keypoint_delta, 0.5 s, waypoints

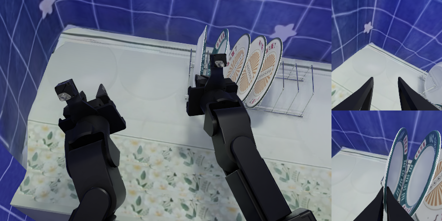R 74 675 440, -25 44 86, 97 15 20, 3. L -140 596 356, -14 32 94, 93 -27 23, 38. Camera 811, 0 88 47, 100 0 0

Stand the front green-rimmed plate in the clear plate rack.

R501501501489498497513502501 L500500500504499501496501499
